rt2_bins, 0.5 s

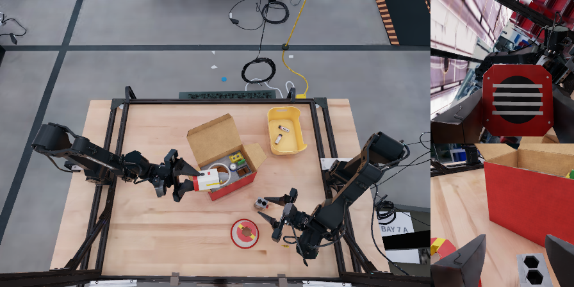R -130 -158 120, 44 84 -31, 88 -47 -2, 51. L -80 66 265, -24 -95 22, -51 -7 -86, 48. Camera -299 -2 1032, 41 2 -91, 0 -100 -2

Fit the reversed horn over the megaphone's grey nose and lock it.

0 97 142 139 71 161 108 45 128 128 128 128 128 128 239
